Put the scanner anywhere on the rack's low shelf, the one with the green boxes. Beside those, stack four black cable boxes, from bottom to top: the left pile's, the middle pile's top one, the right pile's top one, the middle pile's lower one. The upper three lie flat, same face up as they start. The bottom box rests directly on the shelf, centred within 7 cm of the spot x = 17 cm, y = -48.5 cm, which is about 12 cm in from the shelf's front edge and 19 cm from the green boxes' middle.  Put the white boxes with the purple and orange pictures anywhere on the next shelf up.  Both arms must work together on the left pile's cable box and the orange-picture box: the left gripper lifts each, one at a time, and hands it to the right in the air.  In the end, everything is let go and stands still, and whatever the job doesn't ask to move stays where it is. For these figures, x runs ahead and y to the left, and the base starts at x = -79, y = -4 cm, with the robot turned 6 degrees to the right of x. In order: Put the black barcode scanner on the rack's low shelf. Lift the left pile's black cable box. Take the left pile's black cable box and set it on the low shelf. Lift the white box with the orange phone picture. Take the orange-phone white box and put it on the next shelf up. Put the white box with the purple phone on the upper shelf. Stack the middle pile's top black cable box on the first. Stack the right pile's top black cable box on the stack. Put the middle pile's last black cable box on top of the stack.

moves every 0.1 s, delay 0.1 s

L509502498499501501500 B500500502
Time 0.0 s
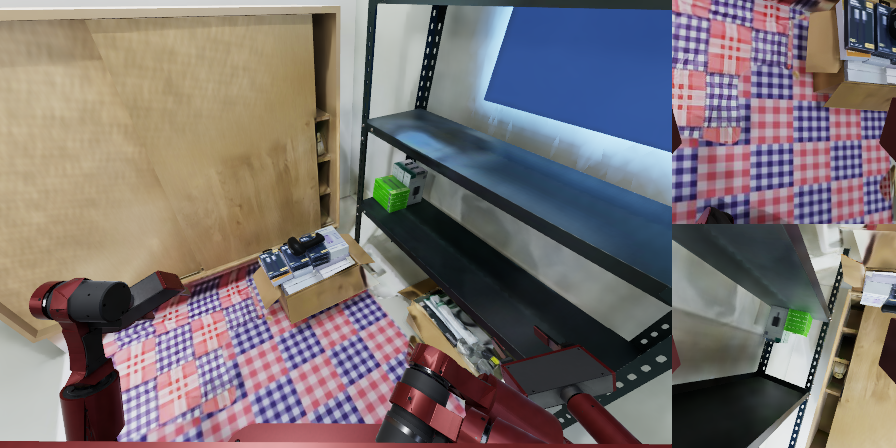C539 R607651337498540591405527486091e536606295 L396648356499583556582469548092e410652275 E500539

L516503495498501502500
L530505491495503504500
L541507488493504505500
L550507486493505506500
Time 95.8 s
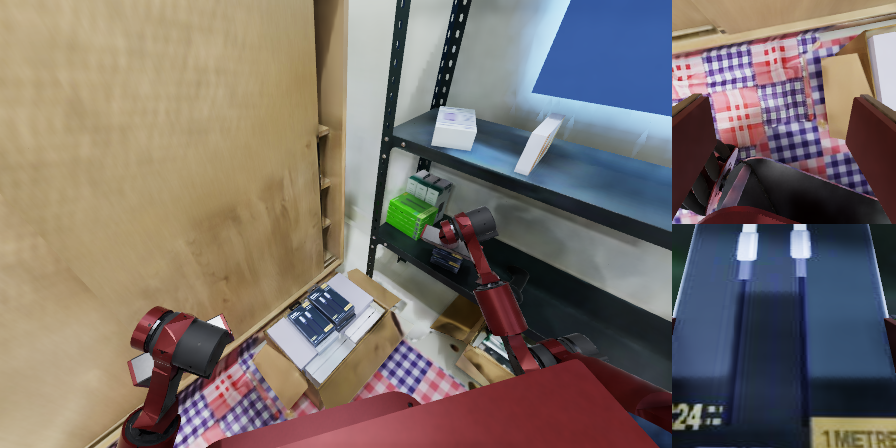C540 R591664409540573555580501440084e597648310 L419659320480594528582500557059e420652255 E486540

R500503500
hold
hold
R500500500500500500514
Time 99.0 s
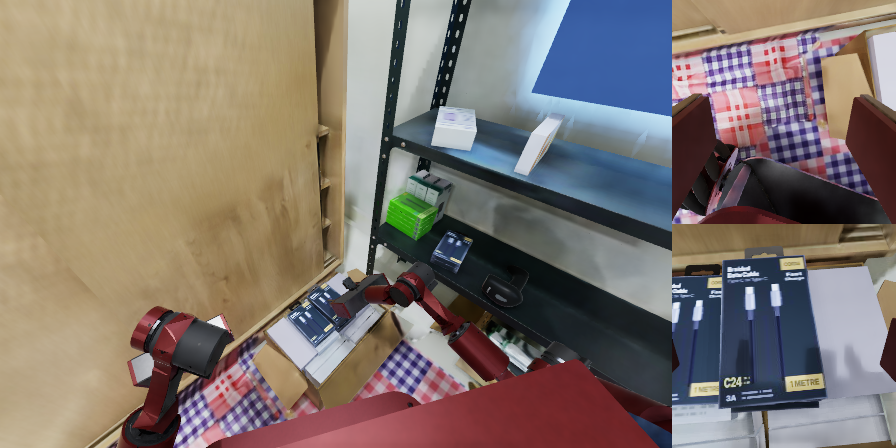C540 R499691383455573551574499567092e595654300 L419659320480594528582500557059e420652255 E486540

R494525502
R499513500
R500504500
hold
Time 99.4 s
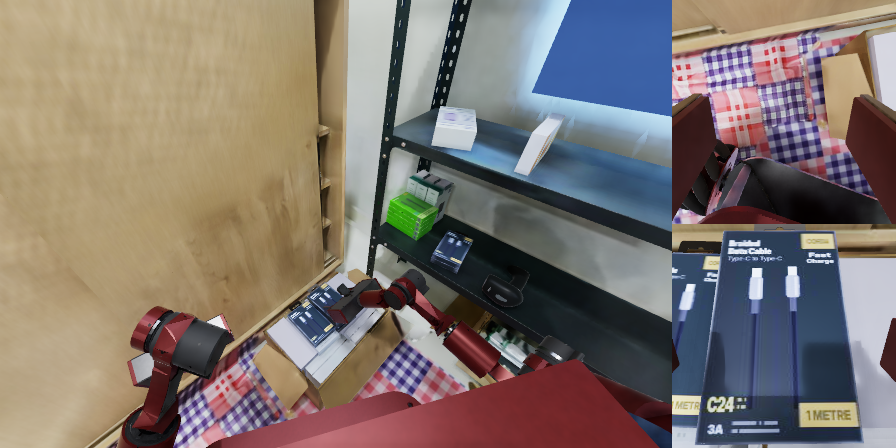C540 R496700385452574548571500570092e594654302 L419659320480594528582500557059e420652255 E486540

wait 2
R499507500
R498514501500499500500
R499516500
R500516500
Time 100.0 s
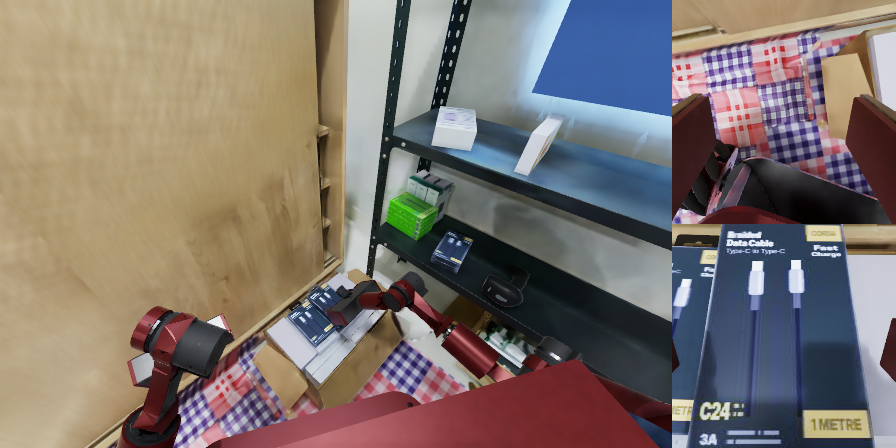C540 R495703385452573548570500571092e593654301 L419659320480594528582500557059e420652255 E486540

R500515500
R500514500
R500508499
R500503500
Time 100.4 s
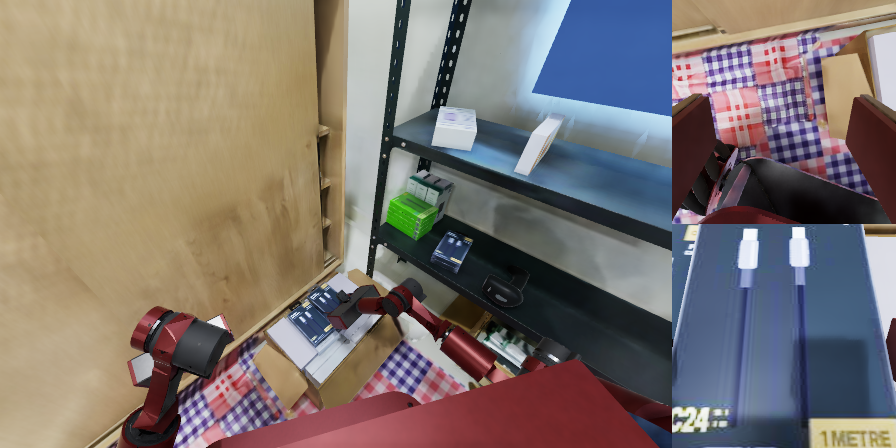C540 R495709385452573548570500571092e593654301 L419659320480594528582500557059e420652255 E486540

hold
hold
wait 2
R500500500500500500493
R500500500500500500493
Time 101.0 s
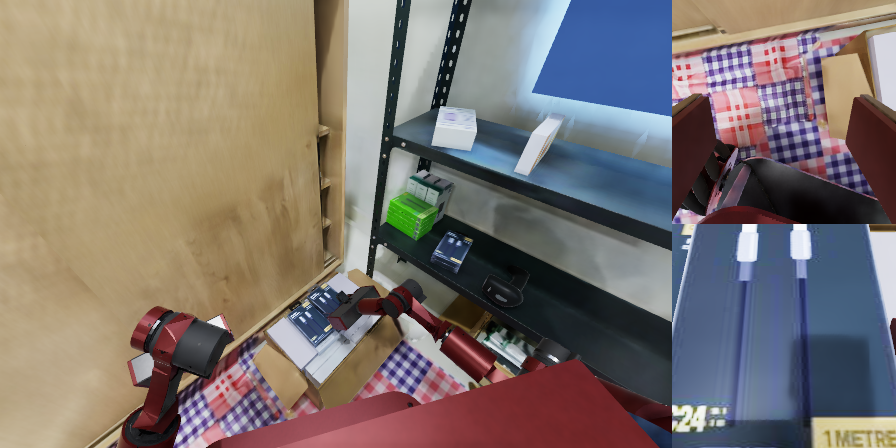C540 R495710385452573548570500571091e593654300 L419659320480594528582500557059e420652255 E486540

R500500500500500500487
R500500500500500500487
R500500500500500500487
R500500500500500500493
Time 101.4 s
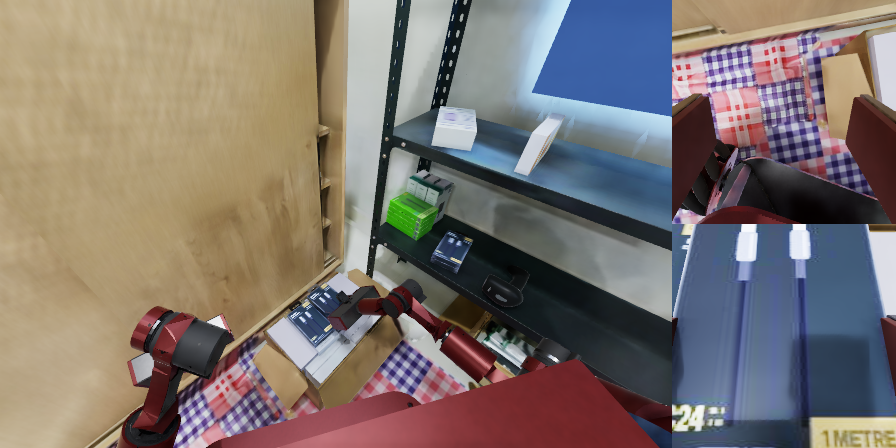C540 R495710385452573548570500571083e593654300 L419659320480594528582500557059e420652255 E486540

R500500500500500500493
R500500500500500500493
hold
R500489500
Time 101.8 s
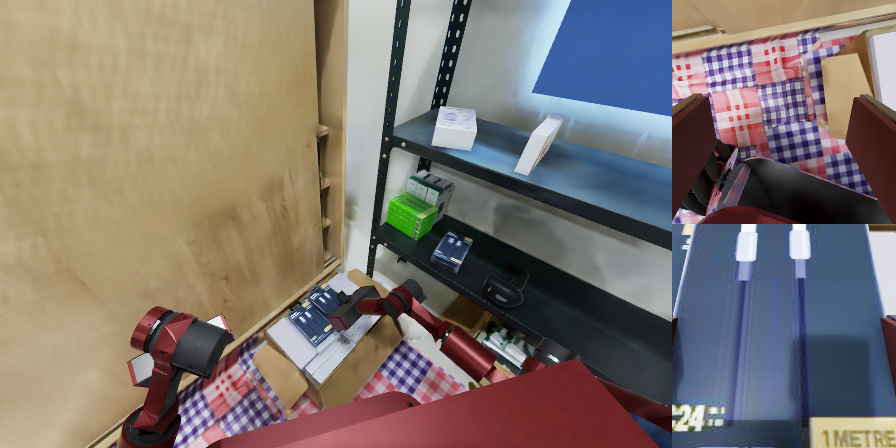C540 R495710385452573548570500571083e593654300 L419659320480594528582500557059e420652255 E486540

R500478500
R500473500
R501473500
R500485500
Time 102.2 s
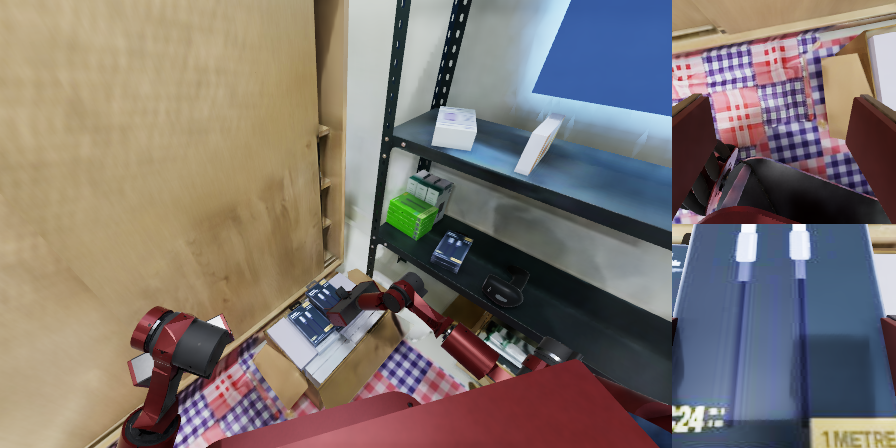C540 R495701384451574547570500572083e593654301 L419659320480594528582500557059e420652255 E486540

R500496501
hold
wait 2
R505491498500504500490
R510483496500508500490
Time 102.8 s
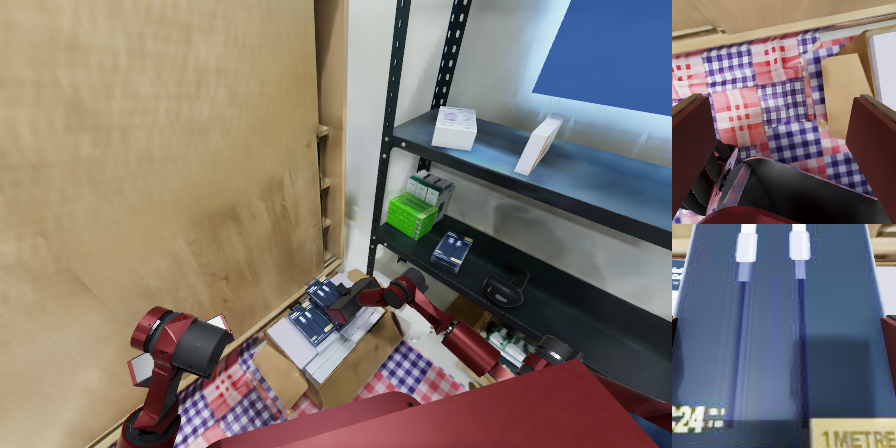C540 R495698384452573548571500571083e593654301 L419659320480594528582500557059e420652255 E486540

R517468492501514500490
R524457489501520500490
R528449487500524500490
R530445486500526500490
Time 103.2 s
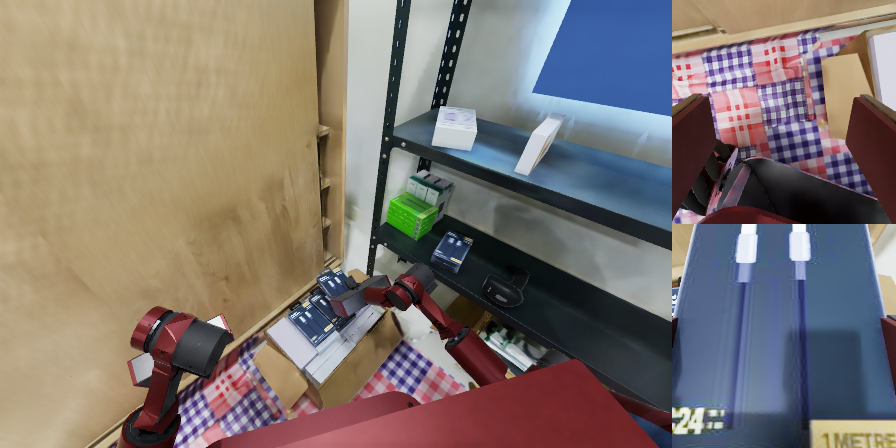C540 R504683381465573558586500551083e590656297 L419659320480594528582500557059e420652255 E486540

R535445488500527500490
R539447490500527500490
R547455496501528500490
R553462500501528500490
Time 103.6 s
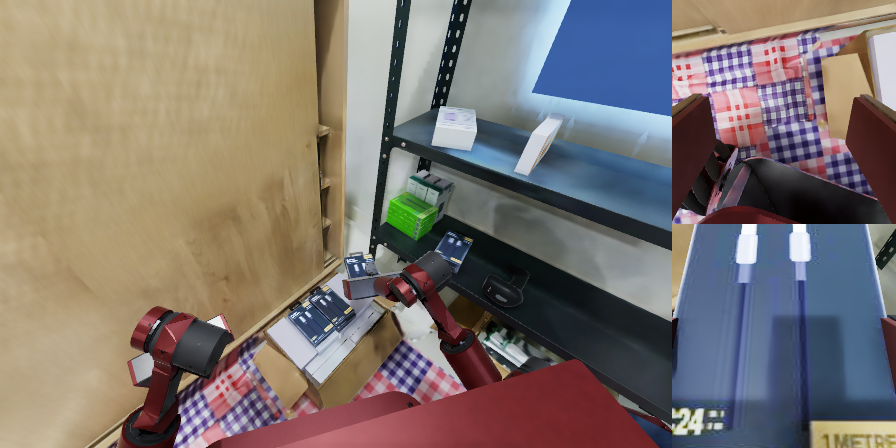C540 R520661376491574567599500513083e580655295 L419659320480594528582500557059e420652255 E486540

R559474506500526500490
R562483512500524500490
R565493516500522500490
R565498518500521500490
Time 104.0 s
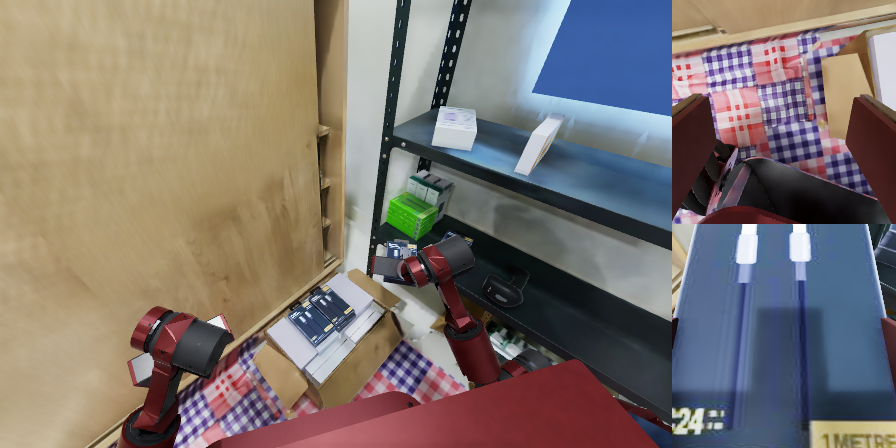C540 R545651379517573566597500476083e578653300 L419659320480594528582500557059e420652255 E486540

R563501521500519500490
R559503523500517500490
R552505527500514500490
R545506532500510500490
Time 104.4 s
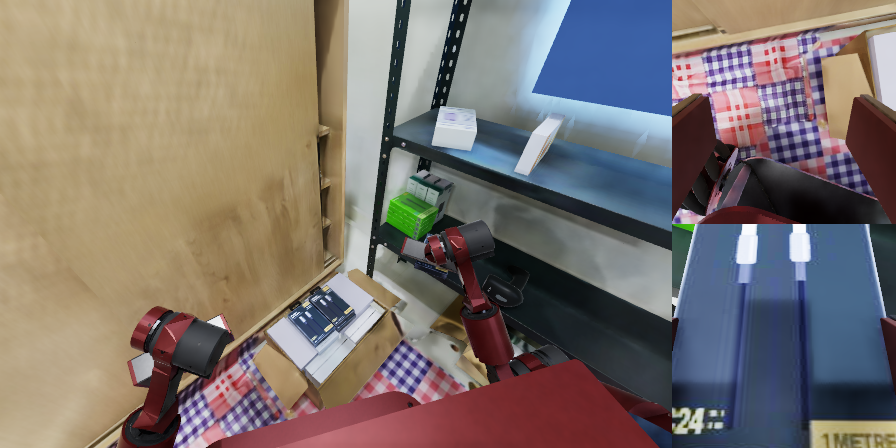C540 R568652387532574559588500453083e585652304 L419659320480594528582500557059e420652255 E486540

R537508535500507500490
R532509537500505500490
R528510535500504500490
R525511531500503500490
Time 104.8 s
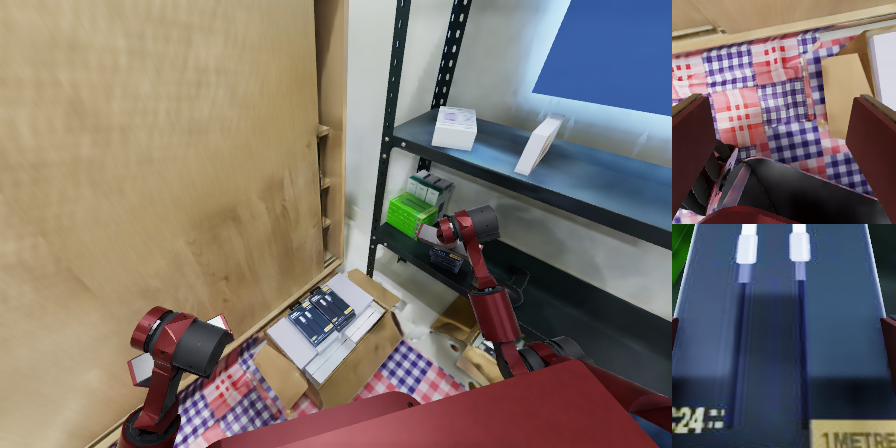C540 R584655401539574555582500443083e591649309 L419659320480594528582500557059e420652255 E486540

R514513518
R505516506
R501510501
R500503500
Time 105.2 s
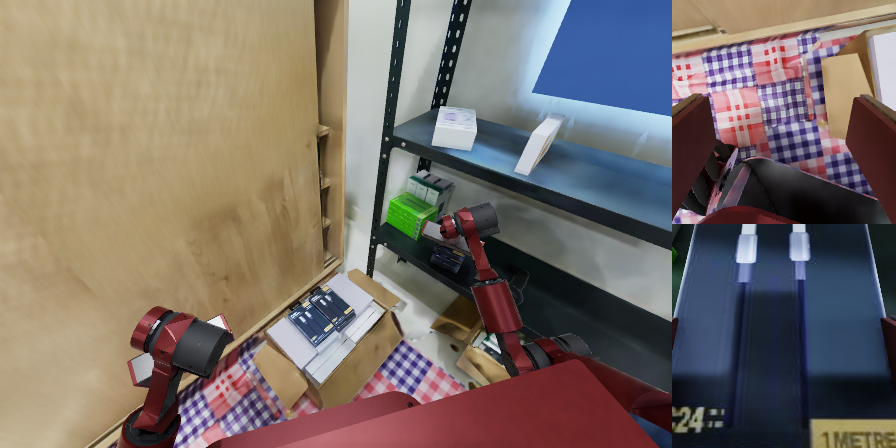C540 R591661409541574554580500440083e594647311 L419659320480594528582500557059e420652255 E486540

hold
hold
R500500500500500500514
R500500500500500500510
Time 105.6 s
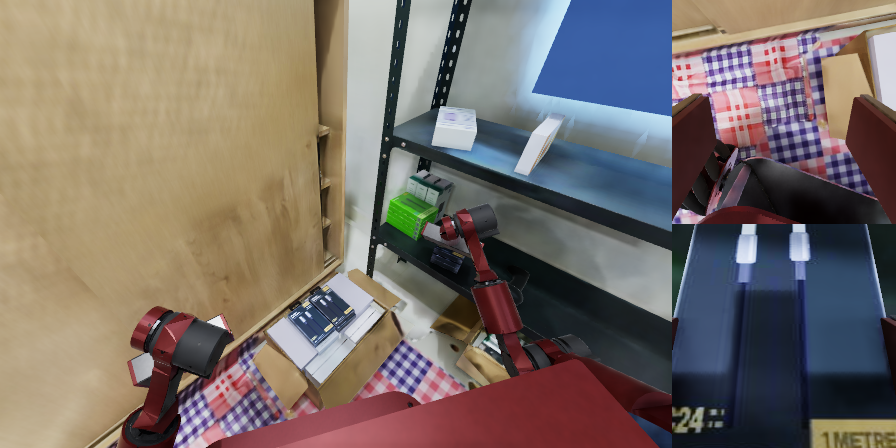C540 R591662409541574554580499440086e594648311 L419659320480594528582500557059e420652255 E486540

hold
hold
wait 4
R498493496
R495486492
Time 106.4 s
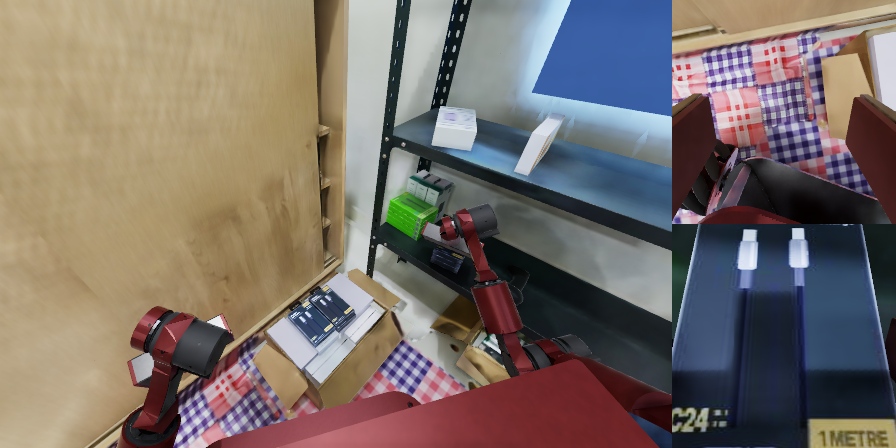C540 R591661409541574554580500440092e593648311 L419659320480594528582500557059e420652255 E486540

R488482484
R481480477
R472484466
R465487457500499500500
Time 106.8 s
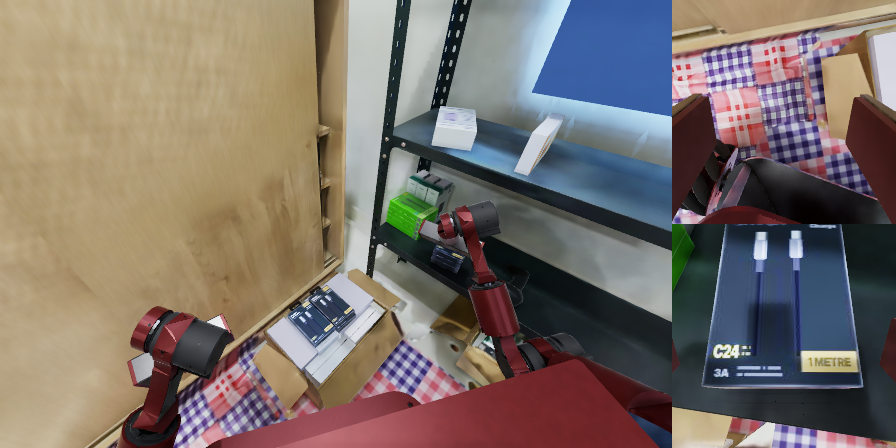C540 R585653401540574554580500440092e590648310 L419659320480594528582500557059e420652255 E486540

R455496458500493500500
R448503462500487500500
R441513468500481500500
R436519474500478500500
